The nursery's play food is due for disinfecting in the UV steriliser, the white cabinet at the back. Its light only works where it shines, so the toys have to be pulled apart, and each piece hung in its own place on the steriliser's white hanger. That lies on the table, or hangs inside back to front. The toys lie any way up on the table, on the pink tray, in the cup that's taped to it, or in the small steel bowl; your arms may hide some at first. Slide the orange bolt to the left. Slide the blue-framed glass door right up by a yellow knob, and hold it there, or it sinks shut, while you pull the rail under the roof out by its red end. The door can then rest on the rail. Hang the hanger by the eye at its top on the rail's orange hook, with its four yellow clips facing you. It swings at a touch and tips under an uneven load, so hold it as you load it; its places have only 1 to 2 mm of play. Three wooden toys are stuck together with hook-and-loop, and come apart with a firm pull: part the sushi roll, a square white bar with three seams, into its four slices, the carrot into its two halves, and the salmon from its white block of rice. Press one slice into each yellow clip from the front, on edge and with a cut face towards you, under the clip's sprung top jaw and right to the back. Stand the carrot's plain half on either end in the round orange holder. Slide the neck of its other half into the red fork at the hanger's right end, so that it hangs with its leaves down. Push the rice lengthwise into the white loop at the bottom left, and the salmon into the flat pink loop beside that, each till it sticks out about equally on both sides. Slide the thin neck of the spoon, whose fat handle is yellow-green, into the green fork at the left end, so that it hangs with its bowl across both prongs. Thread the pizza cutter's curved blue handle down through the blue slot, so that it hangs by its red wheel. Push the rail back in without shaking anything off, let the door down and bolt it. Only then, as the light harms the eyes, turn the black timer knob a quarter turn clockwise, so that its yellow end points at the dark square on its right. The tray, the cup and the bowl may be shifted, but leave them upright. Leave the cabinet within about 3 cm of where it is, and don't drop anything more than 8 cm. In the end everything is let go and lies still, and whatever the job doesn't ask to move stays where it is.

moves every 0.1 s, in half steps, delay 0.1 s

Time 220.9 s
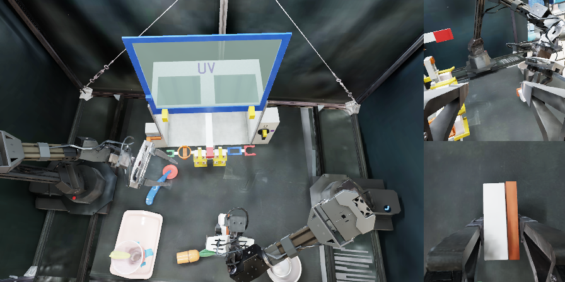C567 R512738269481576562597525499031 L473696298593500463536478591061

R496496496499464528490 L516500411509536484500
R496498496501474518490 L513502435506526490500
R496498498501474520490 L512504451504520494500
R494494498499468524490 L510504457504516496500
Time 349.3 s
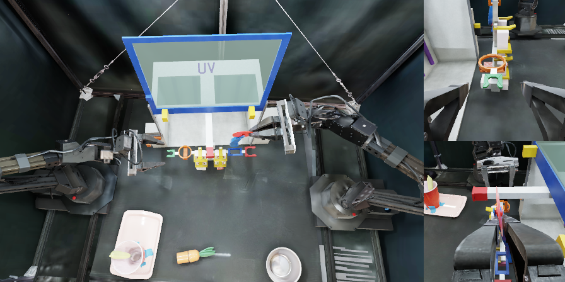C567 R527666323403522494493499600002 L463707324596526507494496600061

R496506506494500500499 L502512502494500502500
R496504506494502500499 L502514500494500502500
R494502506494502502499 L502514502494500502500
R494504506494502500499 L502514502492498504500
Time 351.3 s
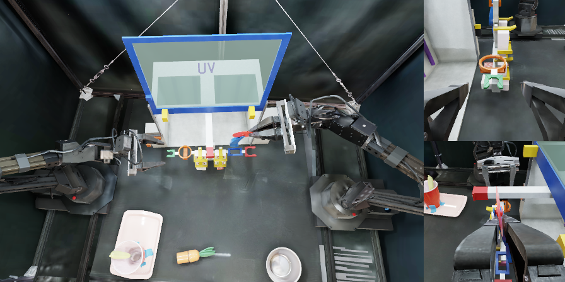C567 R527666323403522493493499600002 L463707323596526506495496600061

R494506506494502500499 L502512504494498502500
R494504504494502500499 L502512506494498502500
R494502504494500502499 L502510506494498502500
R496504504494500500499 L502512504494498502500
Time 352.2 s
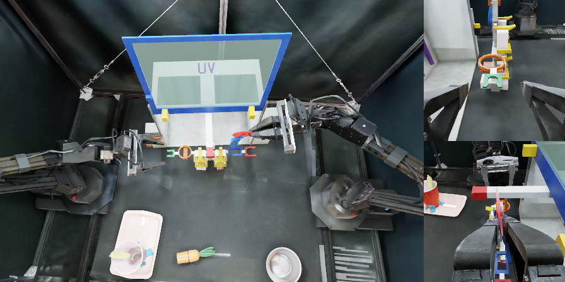C567 R527666323403522494493499600002 L462707323596526506495496600061

R494506504492500500499 L502512504494498502500
R494504506494502500499 L502512504494498502500
R494502506494502502499 L502512504494498502500
R494502504494500502499 L502512504494498502500
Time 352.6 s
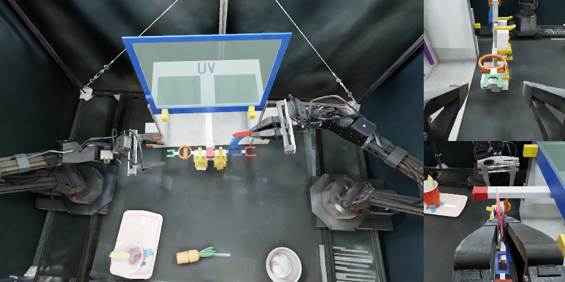C567 R527666323403523494493499600002 L462707324596526506494496600061

R496504504494500500499 L502512502494500502500
R494506504494500500499 L502514502494498502500
R494506506 L502514502494498504500
R494504506494502500499 L502514502492498504500
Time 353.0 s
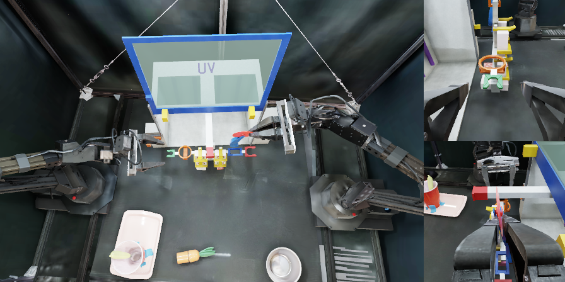C567 R527666323403523494493499600002 L462706324596525507494496600061

R494504506494502500499 L502514502492500502500
R494502504494500502499 L504512500494500502500
R496504504494500500499 L504510504494498502500
R496504506494502500499 L502514504494498504500
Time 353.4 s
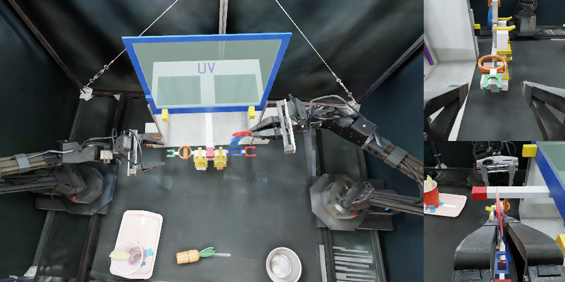C567 R527666323403523494493499600002 L462706324596526507494496600061

R494504504494500500499 L504512502494500502500
R494502504494500502499 L502512502494500502500
R494504504492500502499 L504510502494500502500
R494502504492500502499 L502512504494498502500
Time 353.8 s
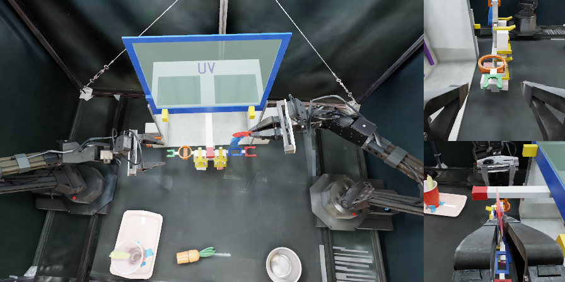C567 R527666323403522494493499600002 L463706323596526506495496600061

R494506506494500500499 L502512504494498502500
R494506506494502500499 L502514504492498504500
R496506506494502500499 L502514504492498504500
R494504504494500500499 L502512504494498502500
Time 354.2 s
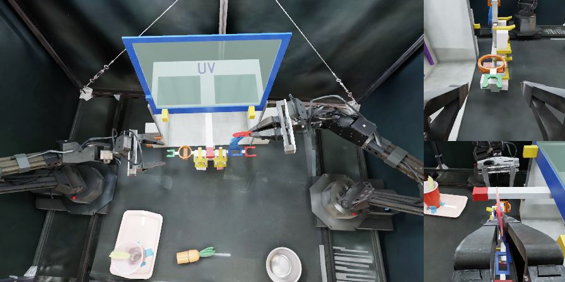C567 R527666323403522494493499600002 L462707323596526506495496600061

R496504506494500500499 L502512504494498502500
R494504504 L502512504494498502500
R494504506494502500499 L502512502494498502500
R494504506494502500499 L502512502494500502500
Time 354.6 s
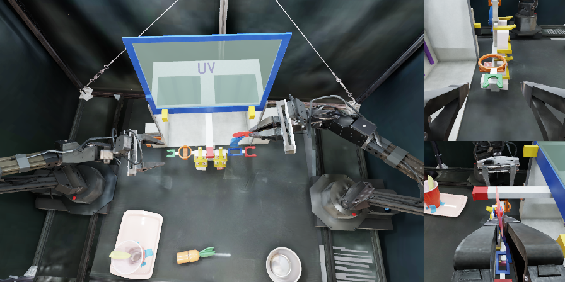C567 R527666323403523493493499600002 L462707324596526507494496600061

R494506506492502500499 L504512504494500502500
R494502504494500502499 L502514502494500502500
R496502506494502502499 L502512506494498502500
R496504506494502500499 L502512506494498504500
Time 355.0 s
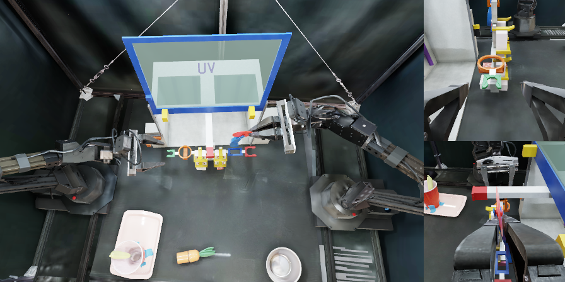C567 R527666323403522494493499600002 L463706323597525506495496600061

R494504504494500500499 L502512506494498504500
R496504504494500500499 L502512506494496504500
R496504504494500500499 L502510506494496502500
R494504504494500500499 L504508504494498500500
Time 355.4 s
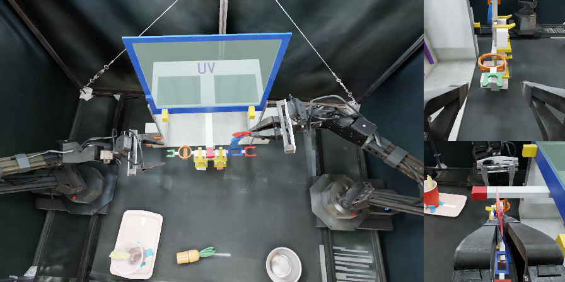C567 R527667323403523494493499600002 L462707324596526507494496600061

R494504504494502502499 L504508502494500500500
R494504504492502502499 L504512502494500502500
R494502504492500502499 L504512502494500502500
R496504504494500500499 L502514502494498504500
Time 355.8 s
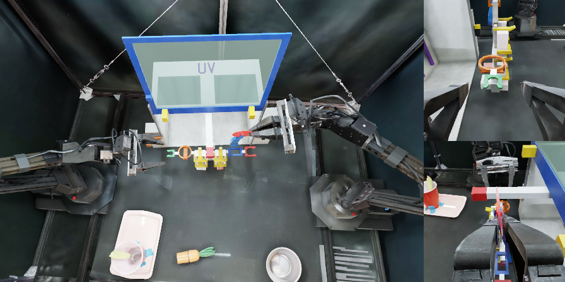C567 R527666324403522494494499600002 L463706323597525506494496600061

R496506504494500500499 L502512502494498502500
R494504504 L502514504494498504500
R494504504494500500499 L502514502494500504500
R496506504494500500499 L502512502494500502500
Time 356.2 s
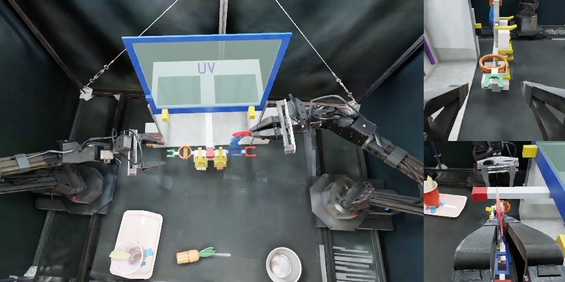C567 R527666323403522494493499600002 L462707324596526507494496600061

R496504506490502500499 L504510502492500502500
R496502506486504501499 L506510506492498502500
R498498508480510501499 L508510508492498500500
R500496510476512503499 L513510511494498500500
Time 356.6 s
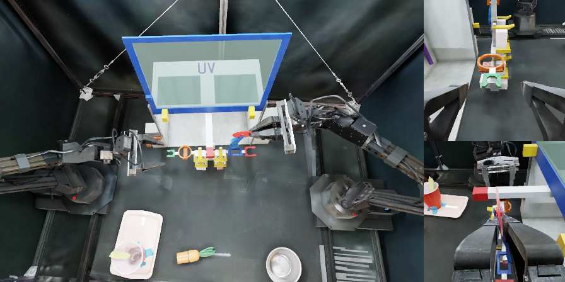C567 R527666324403522495495504600002 L463707323596526506495497600061

R500496508476512503499 L517508513
R500502506478510503499 L521506515494498500500
R500512504484508501499 L537510514494498498500
R498518502488504501499 L553514513
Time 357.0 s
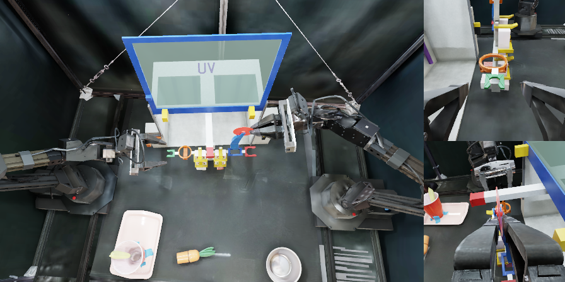C567 R527665325402521499501512599002 L465708325596526507494497600061

R498518500492502500499 L562520507494498500500
R496516500492500500499 L558520507494498500500
R496516500492500500499 L550518508494498500500
R496516500492500500499 L538514508
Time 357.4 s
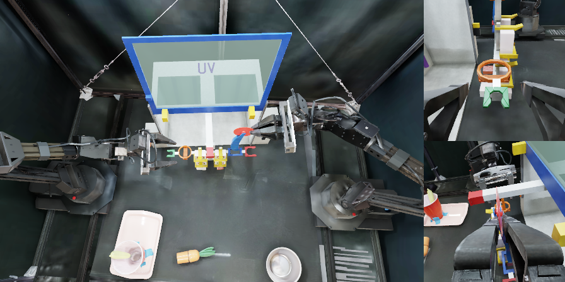C567 R528666325402521499502513599002 L474710325596526506495497600061

R496514500494500500499 L532512506
R496512500494500500499 L528512507
R496512500492500500499 L526512505
R496512500492500500499 L524512505
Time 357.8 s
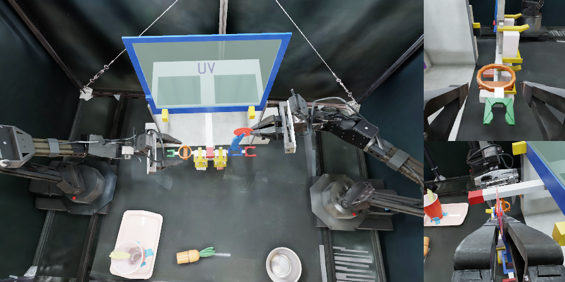C567 R528666325402521499502513599002 L478711326596526506494498600061

R496512500494500500499 L526512503
R496512502494500500499 L522512505
R496512500494500500499 L518510505
R496510502494500500499 L514510503
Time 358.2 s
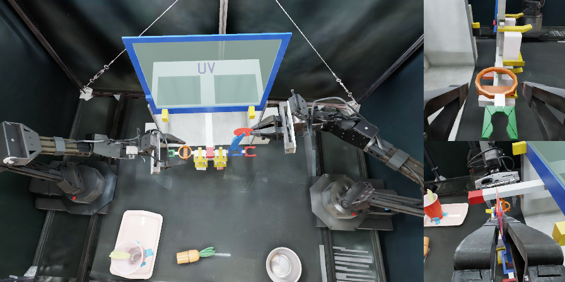C567 R528666325402520499502513599002 L480712326596526506494498600061

R496512500492500498499 L510508502
R496512500492500498499 L508508504
R496510502492500500499 L508508504498498500460
R494508500492500500499 L506508504498498500460
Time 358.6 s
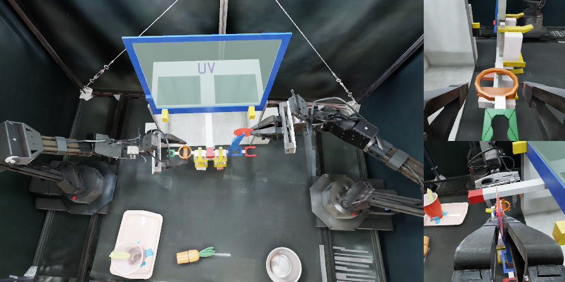C567 R528667325402521499502513599002 L481712326596526506494498600050

R494510502494500500499 L506508502498498500460
R496510502494500500499 L506508504498498500460
R496510500494500500499 L506506502496500500460
R496510502492500500499 L506506502496500500460
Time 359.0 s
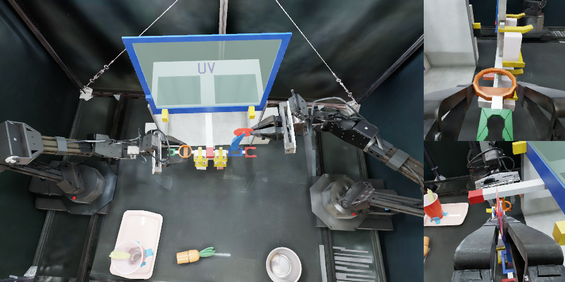C567 R528667325402521499502513599002 L481712326596526507494498600046

R496510500492500500499 L506506504
R494510502492500500499 L506508504
R496510502494500500499 L506506504
R496510502494500500499 L506508504
R496510502492500500499 L506506504
R496510502492500500499 L506506504
R496510502492500500499 L506508504
R496510502494500500499 L506510504
R494512502494500498499 L506508504
R494512502494500498499 L506508504
R496510502494500500499 L506506504
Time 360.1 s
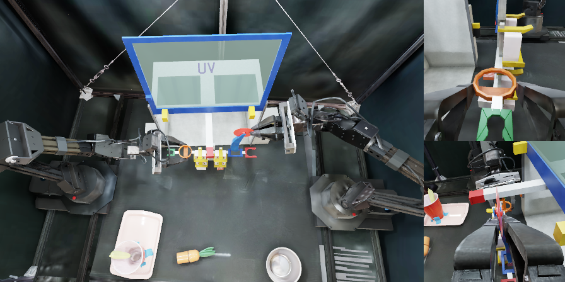C567 R528667325402521499502513599002 L481712326596526506494498600046

R494510502492500500499 L506508502
R494510502492500500499 L506508504
R494510502492500500499 L506506504
R496510504494502500499 L506506504
R496510502494500500499 L506508504
R496510502492500500499 L506508504
R496510502492500500499 L506506504
R496510504492502500499 L506508504
R494512502492500498499 L506508504
R496512502494500498499 L506508504
R496510502494500500499 L506508504
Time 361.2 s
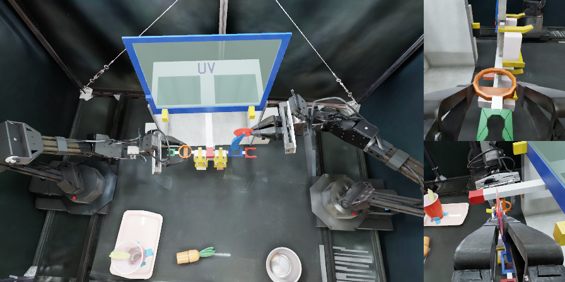C567 R528667325402521499502513599002 L481712326596526506494498600046

R494510502492500500499 L506508502
R494510502492500500499 L506508502
R494510504492502500499 L504508502
R494510502494500500499 L504508502
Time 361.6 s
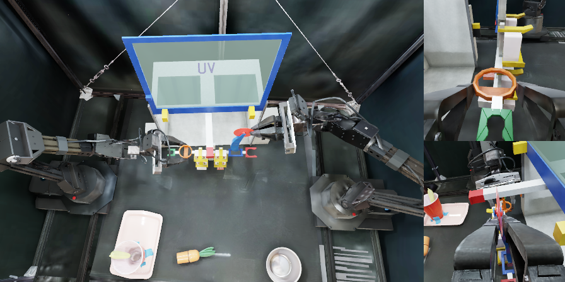C567 R528666325402520499502513599002 L481712326597525506494498600046

R494510502492500500499 L504506504
R496510502492500500499 L502508502
R496510502492500500499 L504508502
R496508500494500498499 L504508502
R494506500494500498499 L504506502
R494500496494502498499 L502508502
R494494492 L502508504
R494494492 L502508502
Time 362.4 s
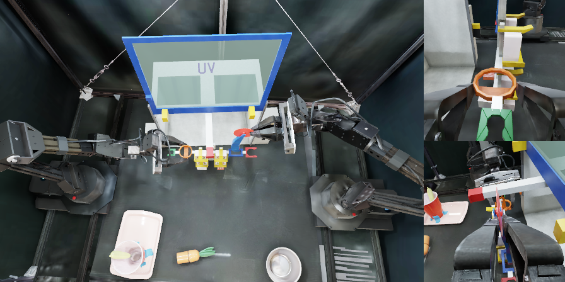C567 R528667324402522500503514599002 L481712326597525506494498600046

R494494496 L502508502
R492500498 L502508502
R492506500494500500499 L504508500
R490512500494502496499 L504506502
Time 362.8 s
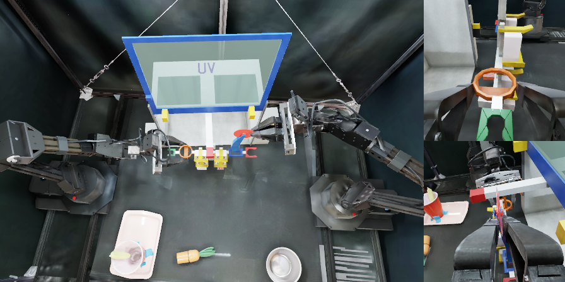C567 R528667324402522500503513599002 L481712326597525506494499600046

R490518500494502496499 L502508502
R488522499494502494499 L502506504
R488524497494500494499 L502508502
R488524497494500494499 L502506502
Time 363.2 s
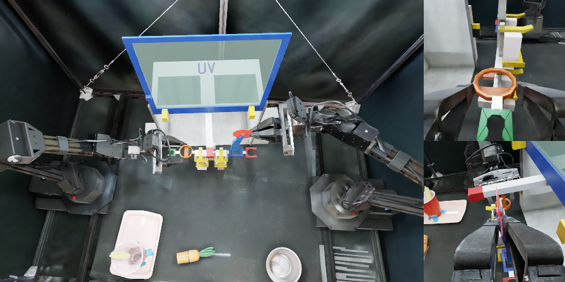C567 R527668324403525501505513599002 L482712326597525506494499600046

R488526497494500494499 L502506502
R488528499494502492499 L500508502
R488524501494502494499 L502506502
R490522498494500496499 L502506502
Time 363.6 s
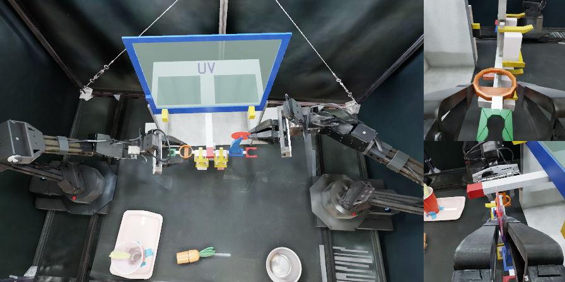C567 R526670323404527502506512599002 L482712326597525506494499600046

R492520498494500496499 L500508500
R492518500494500496499 L502506502
R492518500494500496499 L502506502
R494516500492502498499 L502506502
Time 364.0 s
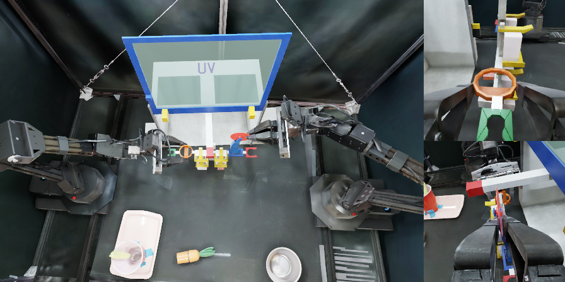C567 R526671323404528502506512599002 L482712326597525506494499600046

R494512502492502498499 L502506502
R494512500492500498499 L502506502
R496514500494500498499 L500508502
R494514500494500498499 L502506502
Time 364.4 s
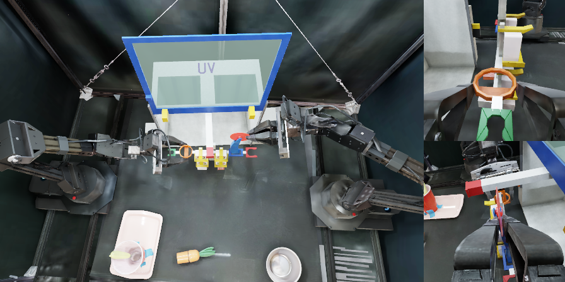C567 R525671323404528503506512599002 L482712326597525506494499600046

R496512500494500498499 L502506502
R496512500494500498499 L500508502
R494512500494500500499 L502506502
R494510500494500500499 L502506502
R496512500492500498499 L502506502
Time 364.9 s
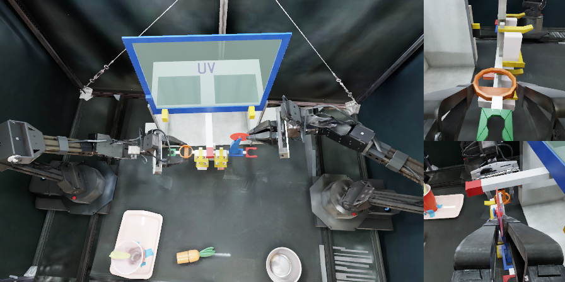C567 R525671323404528503506512599002 L482712326597525506494499600046

R496514500492500498499 L502506502
R496512500494500498499 L500508502
R496512500494500498499 L500508502
R494512500494500498499 L502506502
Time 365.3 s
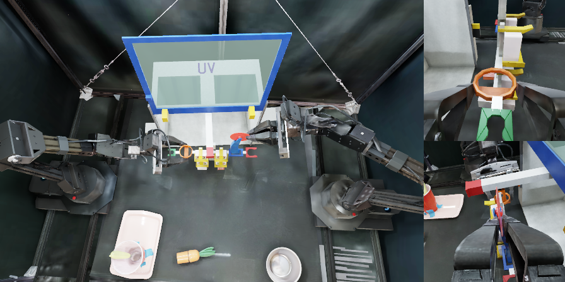C567 R525671323404529503506512599002 L482712326597525506494499600046

R494512500494500500499 L502506502
R494510500494500500499 L502506502
R494512500492500500499 L500508502
R496514500492500498499 L500508502
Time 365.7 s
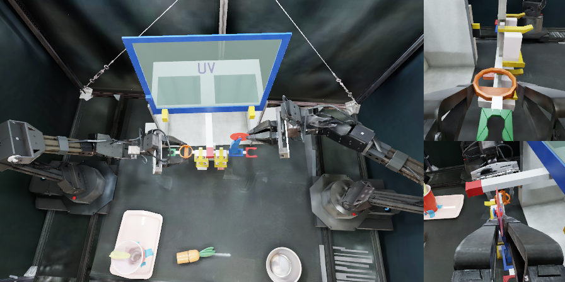C567 R525671323404528503506512599002 L482712326597525506494499600046

R496514500494500498499 L502504502
R496514500494500498499 L502506502
R496514500492500498499 L502506502
R496514500492500498499 L502506502
R496514500494500498499 L500508502
R496520500494500498499 L500508504
R498526500494500496499 L502506502
R500538498494500494499 L502506502
R502550498496500494499 L502506502
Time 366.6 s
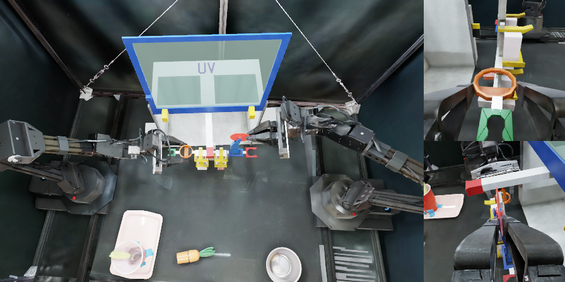C567 R526672323404529502506511599002 L482712326597525506494499600046

R502558498494502494499 L502506502
R502560500494502496499 L502506502
R502562500492502498499 L502506502
R502560500492502498499 L502506504
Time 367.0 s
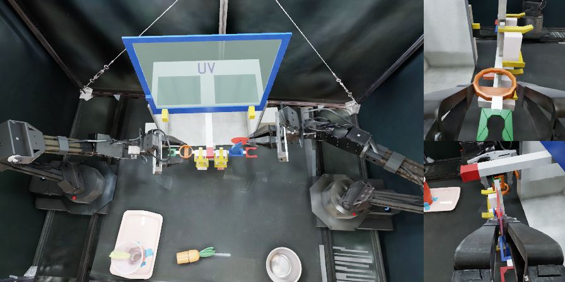C567 R527680323405530503506509599002 L482712326597525506494499600046

R502560500490502498499 L502506502
R502560502490502498499 L502506502
R500560504490502498499 L500506502
R498560504490502498499 L502506502
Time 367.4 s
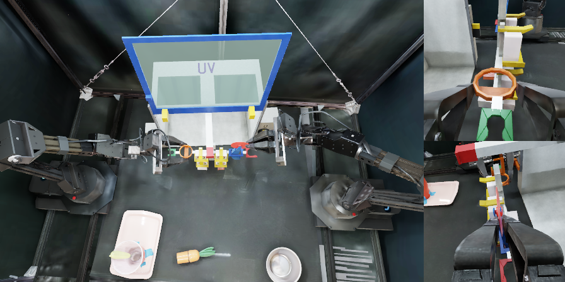C567 R527688323405530503506510599002 L482712326597525506494499600046

R496556504488500503499 L502506502
R494552502486498505499 L502506502
R496542502486498505499 L500506502
R496536500486500503499 L502506502
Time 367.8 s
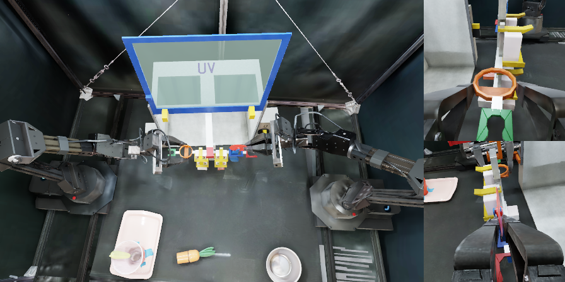C567 R526694323404528501505512599002 L482712326597525506494499600046

R496534502488500503499 L502506502
R496532500490500502499 L500506502
R496530498490498502499 L500508502
R498524498490500502499 L500506502
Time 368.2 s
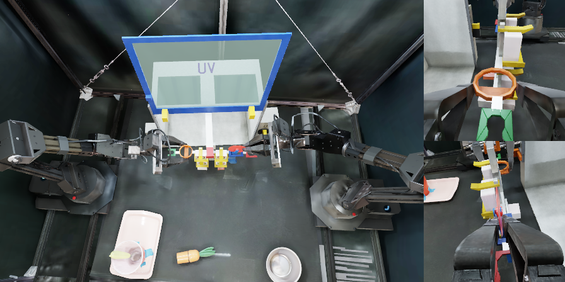C567 R526698324404527500503514599002 L482712326597525506494499600046

R496522498494502496499 L500506502
R492524496498504490499 L502506502
R492520494498504490499 L502506502
R494512496496502494499 L502504502
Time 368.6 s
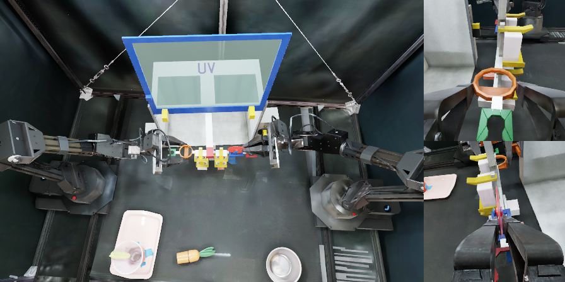C567 R525701324405531501506513599002 L482712326597525506494499600046

R496504496 L502506502
R496504496 L502506502
R494504496 L500506504
R496504496 L502504502
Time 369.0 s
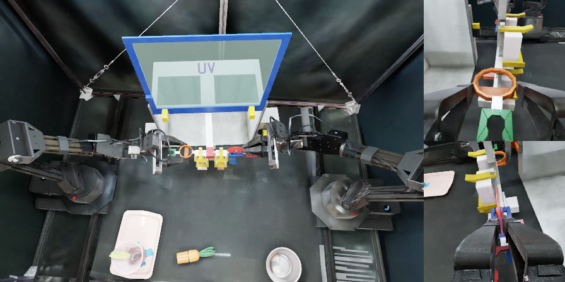C567 R525701324405531502506513599002 L482712326597525506494499600046

R496504496 L502506502
R496504496 L500506502
R496504496 L500506502
R496504496 L500506502
R496504496 L502506502
R496504496 L500506502
R496504494 L502504500
R496504496 L502506502
R496504496 L502506502
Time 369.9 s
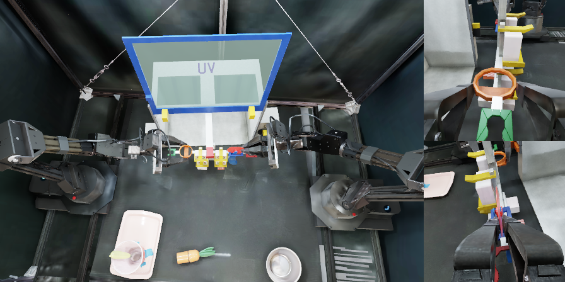C567 R525701324405531502507514599002 L481712327597525506494498600046

R496504496 L502506502
R498504496498500498526 L502504502498498500517
R498504494498500498526 L500506502498498502517
R498502496500500500519 L502504502498498500515
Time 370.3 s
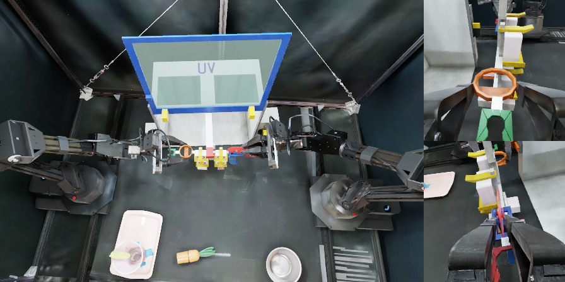C567 R525701323405532501506515599024 L482712327596525506494499600059

L502506500
R502502504 L500500500
R506502502 L498498498
R524496499500500498500 L484482497
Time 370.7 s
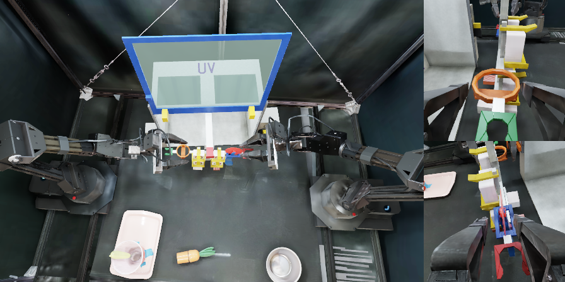C567 R525701323405531501506515599026 L482712327596525507493499600061

R544490498 L472464497
R557484477496496492536 L463458478496502502500
R564484457491492486536 L460460462494504504500
R546492462495492488524 L470476463496504504500
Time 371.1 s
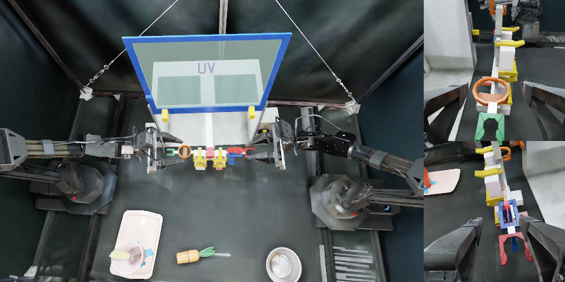C567 R532697319406535497504518598057 L477704323597525505494501600061

R536498462497490486505 L480488449494506506500
R532502460497492480500 L483494433488508509500
R534502456495492476500 L484492417486510509500
R520500467499492484500 L489498440490508508500
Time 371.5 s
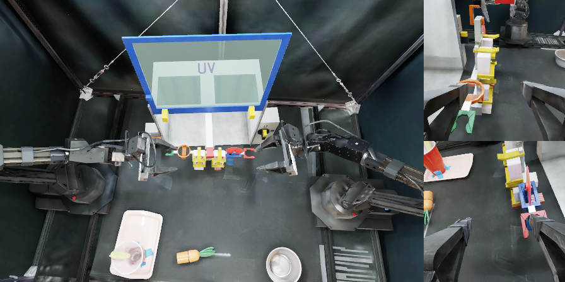C567 R538697312411544491501522598061 L474700312596527499499505600061

R515500473501492484500 L491506440486508511500
R515498475501494480500 L493510436485508515500
R517496471501494478500 L494506418485512517500
R511498479503496484500 L497502440489508513500
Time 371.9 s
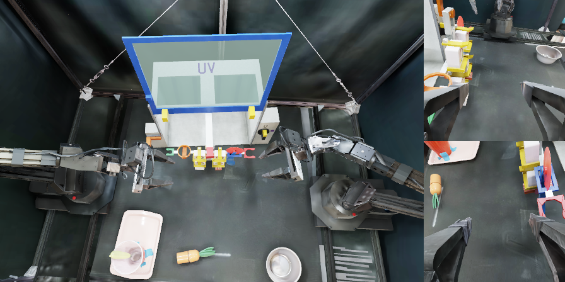C567 R541697307416553487500523597061 L472700302594533493504512599061

R509500484505496484500 L501504442489506515500
R509500484505498480500 L503510434487506519500
R509498482505498476500 L502516416485510525500
R511502479507498476500 L502524416489508529500
